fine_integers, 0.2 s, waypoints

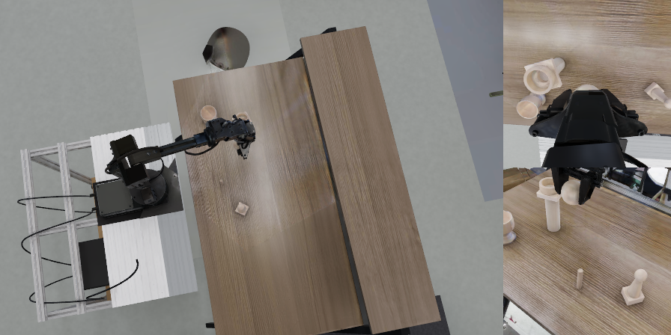R 274 50 136, 0 2 -100, 4 -100 -2, 40. Camera 249 -237 1323, 3 18 -98, 98 -22 -1
27428,5040,13609,-31233,-577,12,3991

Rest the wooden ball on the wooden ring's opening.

28129,7879,15057,-31391,-956,-76,0
